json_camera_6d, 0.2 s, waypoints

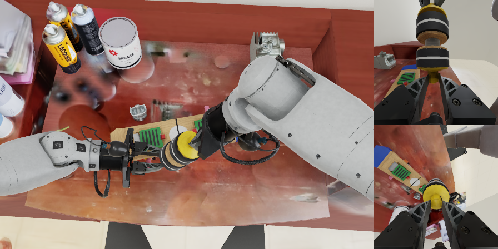R 18 38 740, -47 34 82, -44 71 -55, 22. L -50 87 856, 98 8 20, 0 92 -39, 22. Camera 972, 0 -38 -93
{"right": {"position": [0.018, 0.038, 0.740], "rotation": [0.766, 0.616, 0.184, -0.442, 0.713, -0.545], "gripper": 0.022}, "left": {"position": [-0.050, 0.087, 0.856], "rotation": [0.212, -0.379, -0.901, 0.003, 0.922, -0.387], "gripper": 0.022}}

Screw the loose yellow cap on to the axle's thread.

{"right": {"position": [0.019, 0.038, 0.740], "rotation": [0.639, 0.768, 0.038, -0.618, 0.543, -0.569], "gripper": 0.000}, "left": {"position": [-0.050, 0.087, 0.856], "rotation": [0.212, -0.380, -0.900, 0.003, 0.922, -0.388], "gripper": 0.000}}
